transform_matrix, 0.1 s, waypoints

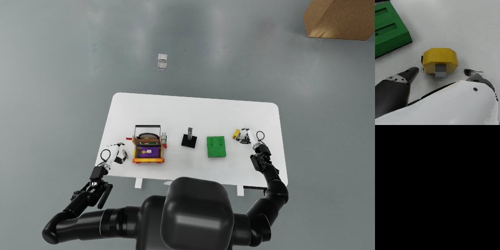R 519 -335 34, 35 65 -67, 89 -46 1, 71, tips -17 104 205, -14 192 215, -32 110 174, -53 115 167, -72 125 156. L 347 366 130, 32 -54 -78, 95 22 23, 67, tips 29 101 189, 30 199 196, 39 126 148, 60 131 142, 82 134 135. Camera 37 5 1247, 41 0 -91, 4 -100 1
right matrix: 0.301 0.886 0.354 0.519 0.597 -0.464 0.655 -0.335 0.744 0.015 -0.668 0.034; gripper: 0.071; thumb: -0.017 0.104 0.205; index: -0.014 0.192 0.215; middle: -0.032 0.110 0.174; ring: -0.053 0.115 0.167; little: -0.072 0.125 0.156
left matrix: -0.046 0.948 0.316 0.347 0.812 0.219 -0.540 0.366 -0.581 0.232 -0.780 0.130; gripper: 0.067; thumb: 0.029 0.101 0.189; index: 0.030 0.199 0.196; middle: 0.039 0.126 0.148; ring: 0.060 0.131 0.142; little: 0.082 0.134 0.135

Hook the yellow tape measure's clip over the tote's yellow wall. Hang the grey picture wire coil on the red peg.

right matrix: 0.297 0.887 0.353 0.518 0.599 -0.461 0.655 -0.334 0.744 0.017 -0.668 0.034; gripper: 0.076; thumb: -0.017 0.105 0.205
left matrix: -0.207 0.931 0.300 0.335 0.712 0.354 -0.607 0.415 -0.671 0.088 -0.736 0.070; gripper: 0.084; thumb: 0.029 0.097 0.189; index: 0.028 0.206 0.194
